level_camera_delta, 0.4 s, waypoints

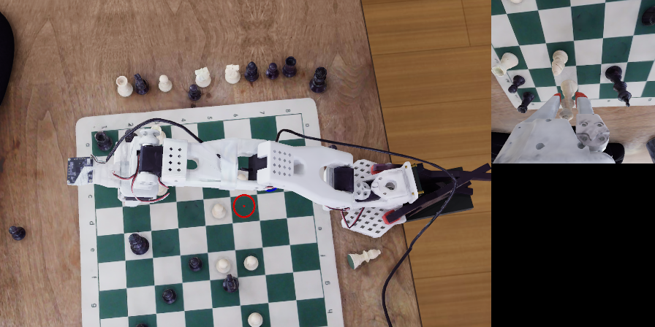R -156 1013 242, -28 96 3, 0 3 -100, 16. Camera 1074, 0 96 27, 100 0 0

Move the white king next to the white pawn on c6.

R516461500500500497498
